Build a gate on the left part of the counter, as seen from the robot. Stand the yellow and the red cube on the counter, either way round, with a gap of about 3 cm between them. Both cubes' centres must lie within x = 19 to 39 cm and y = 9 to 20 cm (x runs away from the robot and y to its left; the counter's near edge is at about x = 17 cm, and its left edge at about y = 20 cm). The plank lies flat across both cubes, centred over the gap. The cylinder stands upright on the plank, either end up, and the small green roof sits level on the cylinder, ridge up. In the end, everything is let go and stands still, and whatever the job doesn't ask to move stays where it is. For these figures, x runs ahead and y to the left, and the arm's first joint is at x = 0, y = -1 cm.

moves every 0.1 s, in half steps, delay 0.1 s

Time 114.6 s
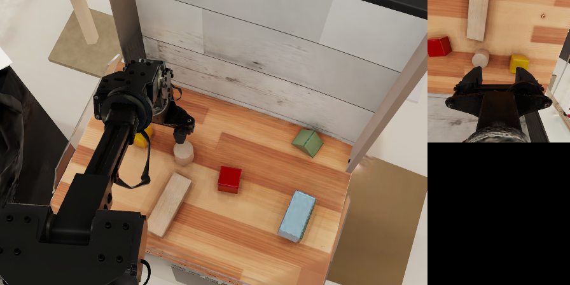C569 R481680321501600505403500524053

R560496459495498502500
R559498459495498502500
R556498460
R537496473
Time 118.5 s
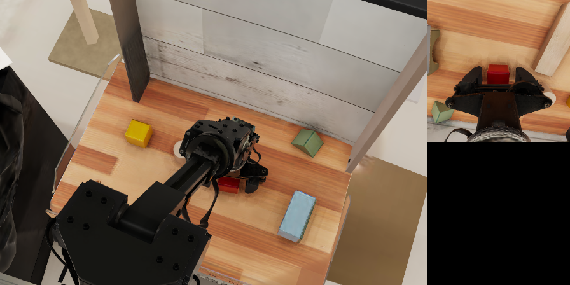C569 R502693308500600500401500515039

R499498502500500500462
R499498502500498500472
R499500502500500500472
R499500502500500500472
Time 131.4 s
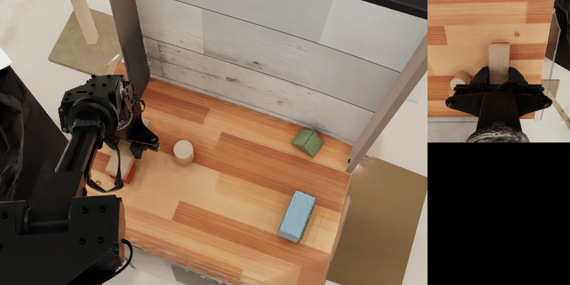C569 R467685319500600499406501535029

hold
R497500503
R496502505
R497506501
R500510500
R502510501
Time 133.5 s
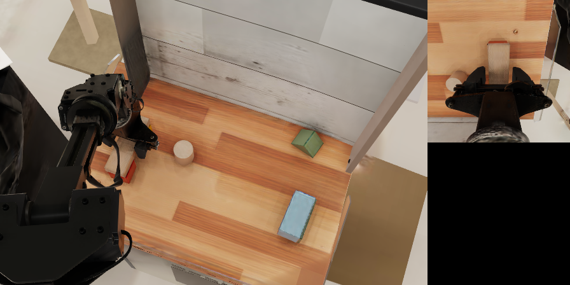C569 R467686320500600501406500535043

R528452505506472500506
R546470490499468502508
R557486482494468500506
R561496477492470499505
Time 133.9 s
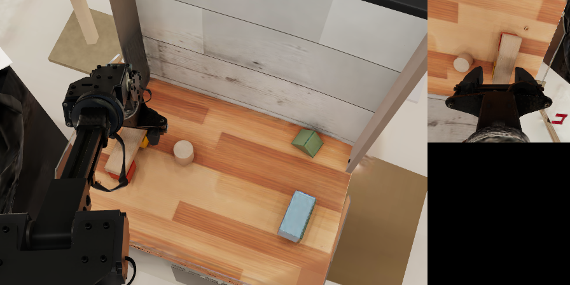C569 R473680321500600504400500509054

R554500478493472502500
R540498482493484502500
R529504484493488502500
R524510487495484502500
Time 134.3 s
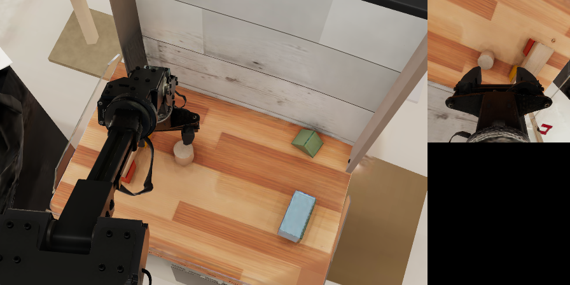C569 R481680320501600503400501492056

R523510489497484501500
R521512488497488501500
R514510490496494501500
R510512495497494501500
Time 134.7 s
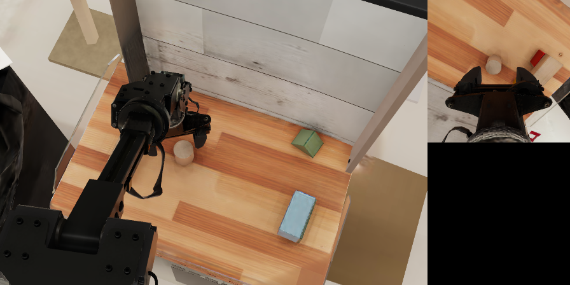C569 R484682318501600500402501480056

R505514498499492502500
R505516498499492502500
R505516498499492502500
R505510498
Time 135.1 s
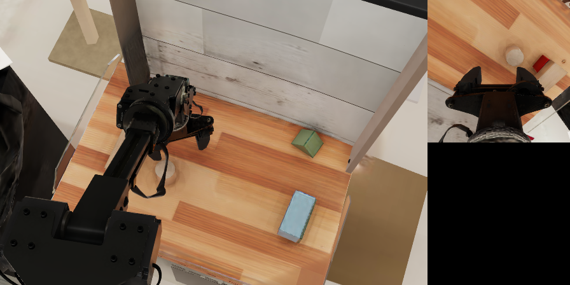C569 R485684318500600500404500472056

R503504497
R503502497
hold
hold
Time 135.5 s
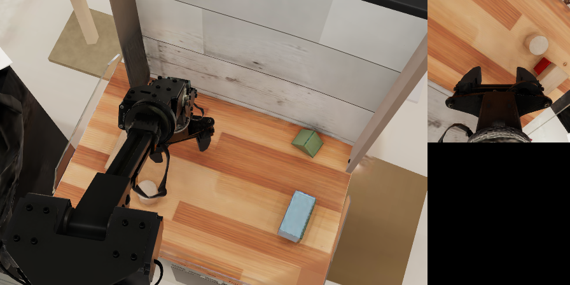C569 R485685318500600499404500472056

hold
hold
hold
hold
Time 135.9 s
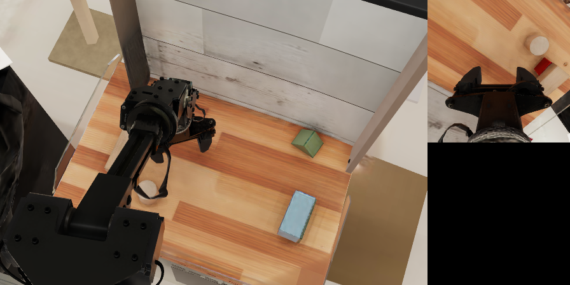C569 R486685318500600500404500472056

hold
R497476503505494498500
R493456502508488496500
R476456479507488498500
R460464457504490499500
R454474450501490498500
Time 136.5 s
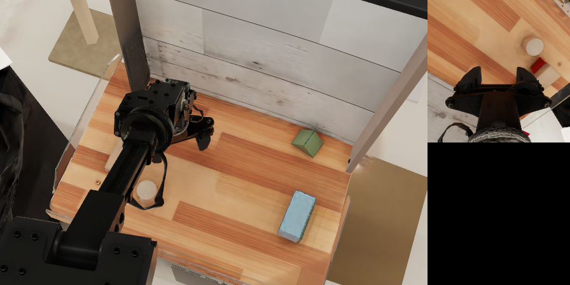C569 R483680313500600503405501468056

R467480474501490498500
R476496479500492500500
R477510473497494501500
R477514475498492499500
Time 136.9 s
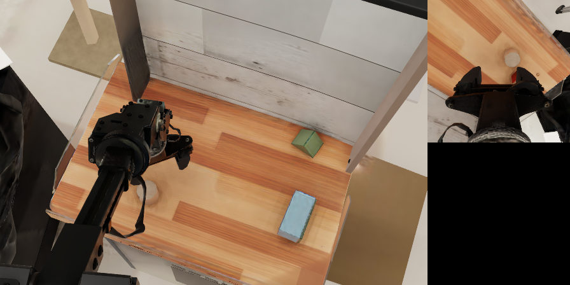C569 R478680307500600500407500463056

R481508483501492498500
R481504487
R486500493
R491502497502496501500
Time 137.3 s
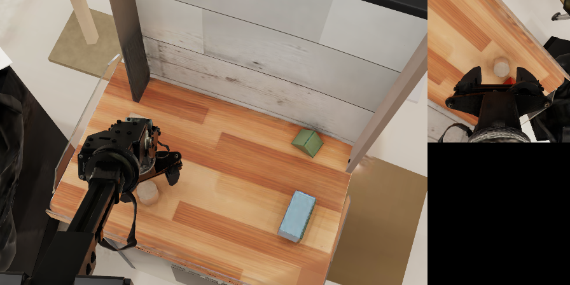C569 R475683304500600499408499460056

R494506498
R495508496500496500500
R495510496498496499500
R495512496498494499500
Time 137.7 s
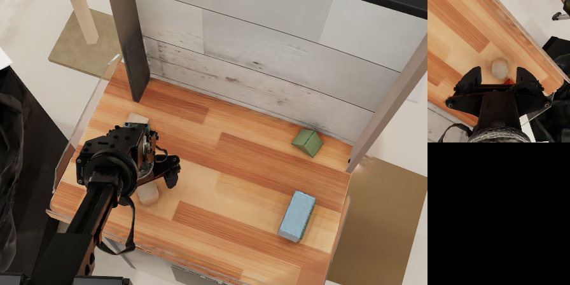C569 R475684303500600501408500460056

R494510498
R494504498
R496502499
hold
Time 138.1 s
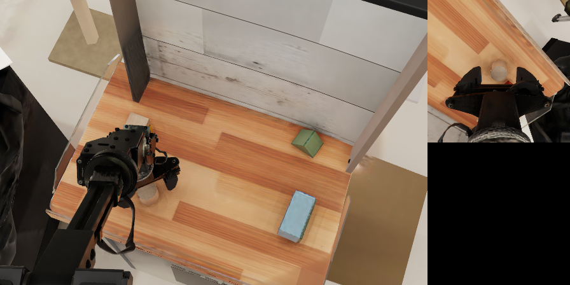C569 R475685303500600500409500459056

hold
hold
hold
hold
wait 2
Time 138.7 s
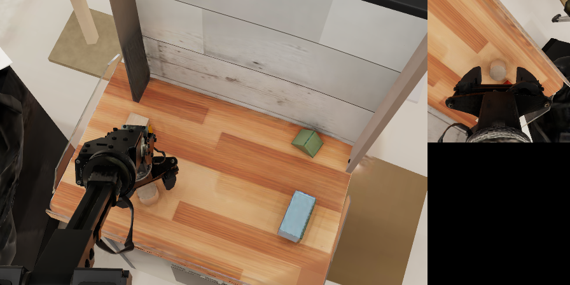C569 R474685303500600500409500458056

R499512502
R499522502
R500524500
R500520500
R500510500
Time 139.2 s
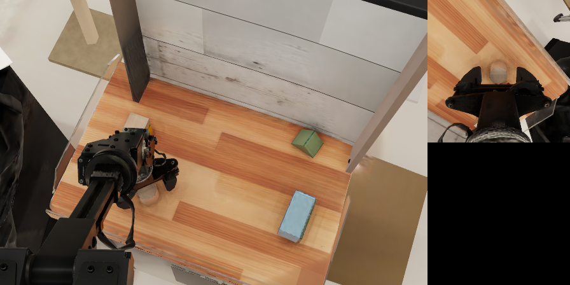C569 R474689304500600500409500458056

R500510500
R501512503
R499516502
R500512500
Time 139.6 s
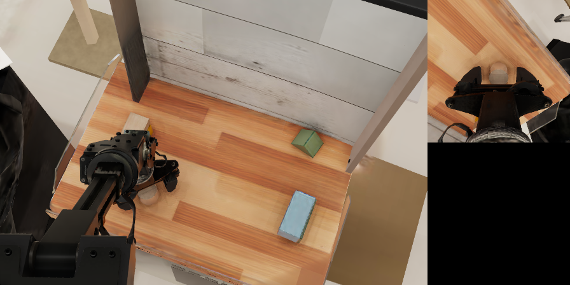C569 R474692304500600500410500457056

R500508500
R499506502
R499502502499500502460
R499500502500500500460
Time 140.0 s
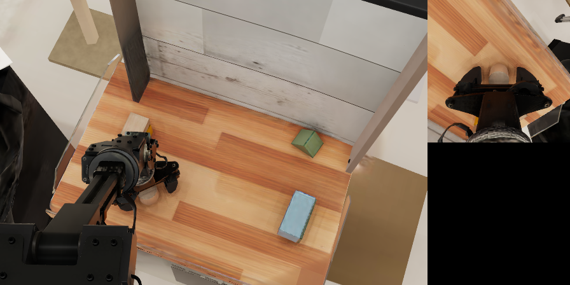C569 R474693304500600499410500456041

R499500502500502500460
R501500503500502500474
R501498503500502500474
R500500500500502500474
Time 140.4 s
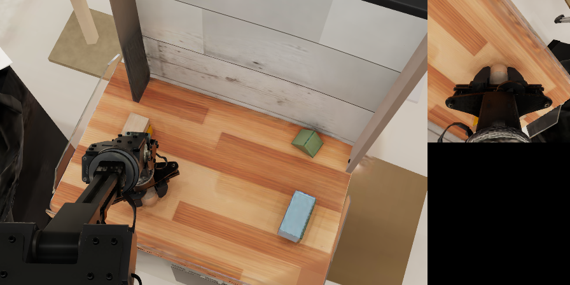C569 R474693304500600499410500456027

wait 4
R502478507504498499490
R502456513509498499490
R497428520509494499490
R493410521504488499490
R482426540503488499490
R477450547501488498490
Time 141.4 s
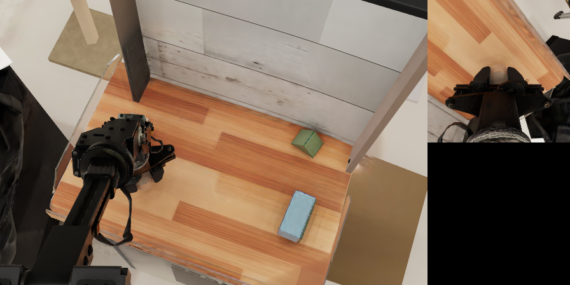C569 R473680309500600504412501453028

R477468541498490499490
R486484523494494498490
R488502517494492498490
R488510515494492500490
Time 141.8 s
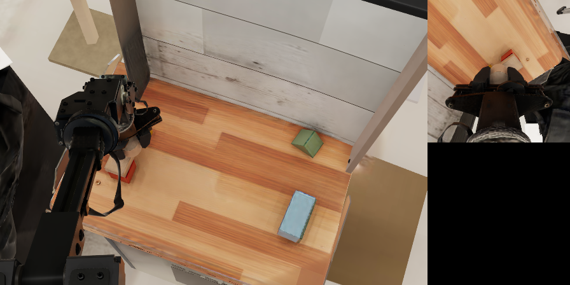C569 R469675316500600505414502449028

R489512513492492499490
R492508510494494500490
R494506504494496500490
R497506501
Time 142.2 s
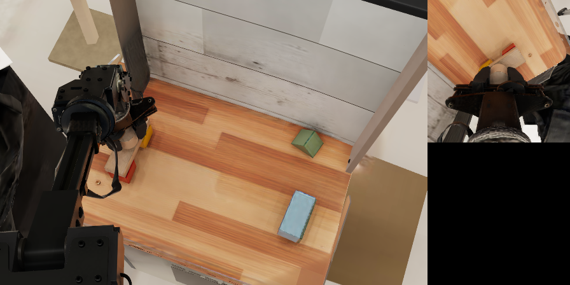C569 R468678320500600503416502446028

R498510499496496499490
R498512499
R497514501
R500508500
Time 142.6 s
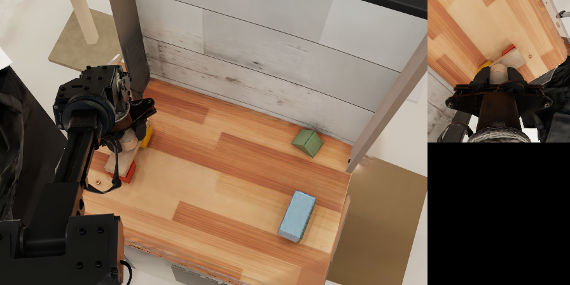C569 R468680319500600500416500445028

hold
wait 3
R499500504
R496500505500500500490
R497504503
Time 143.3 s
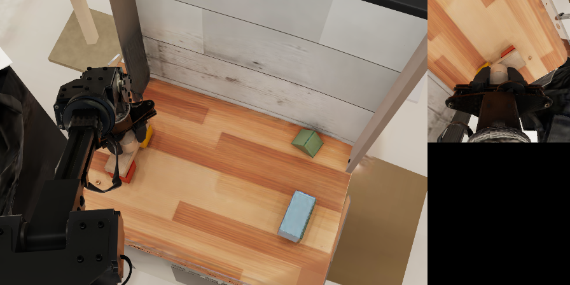C569 R467681319500600499417500444028

R497510501
R499508502
R501506503
R499504502500502500518
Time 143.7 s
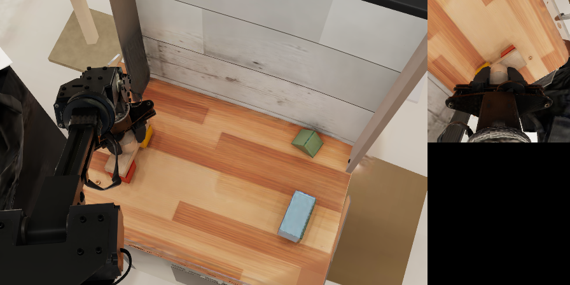C569 R467682319500600499417500444028

R499502502500502500518
R499502502500500500514
hold
hold
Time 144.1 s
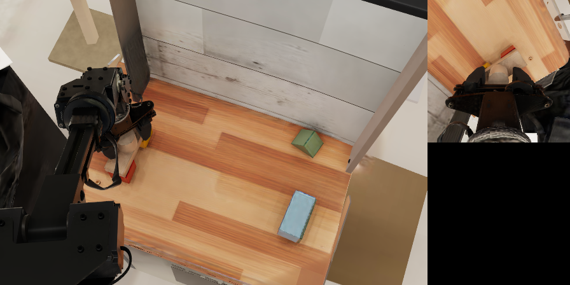C569 R467682319500600498417499444044

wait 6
R498476506504500501500
R499456510506500500500
R510438508508506501500
R521422505510512501500
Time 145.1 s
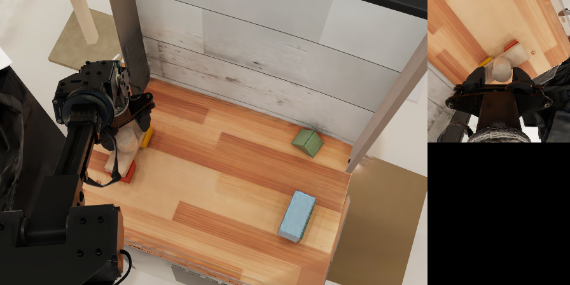C569 R467677322500600504417502444044

R550446496508522503500
R571476491508530503500
R566492487501528503500
R563492488504528501500
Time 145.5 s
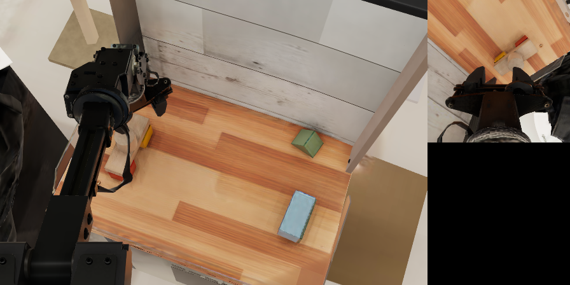C569 R476670323501599510411505455044

R570496486506530502500
R561496489506526502500
R566496493508528503500
R572498495512530502500
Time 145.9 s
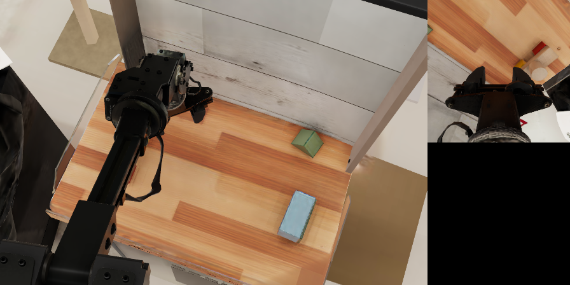C569 R487670322502599513405506469044

R561498494510526501500
R561500494509528503500
R569500496511532504500
R561500494508526503500
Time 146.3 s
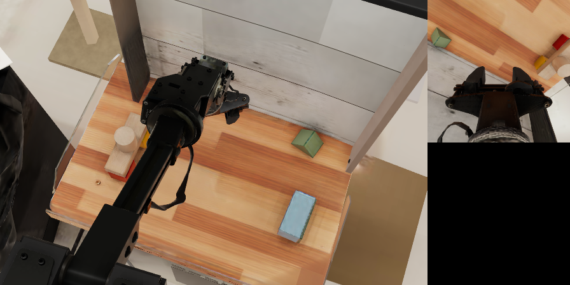C569 R499669323504598521401507487044

R563504494508526503500
R571508497511530504500
R561508496508526503500
R561512494508526503500
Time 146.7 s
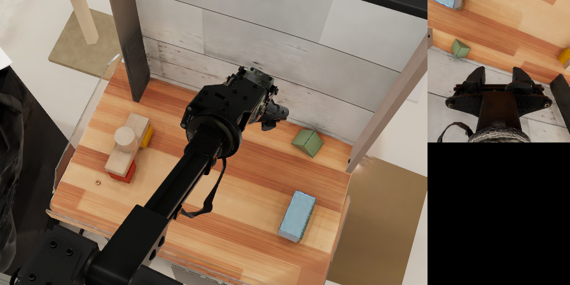C569 R511671322506597525400505503044

R570518499512530502500
R559516495508526503500
R555528494507528504500
R553536499510528501500
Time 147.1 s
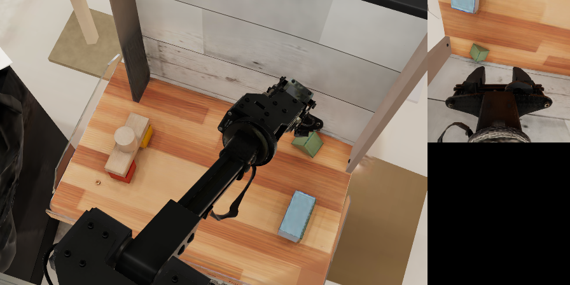C569 R521674323510594532402503520044

R546536495508524503500
R530536493505522504500
R519534494506518502500
R511532493503514503500
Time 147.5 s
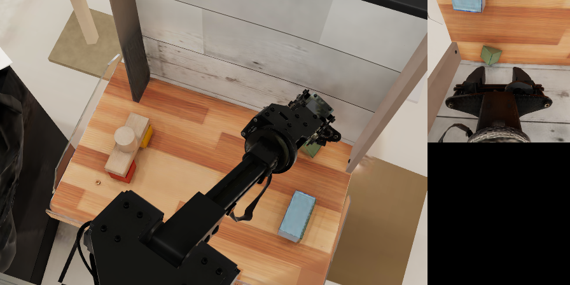C569 R527680324514592536406502533044

R509528492503512503500
R508524494503512503500
R505522491499508502500
R503520491
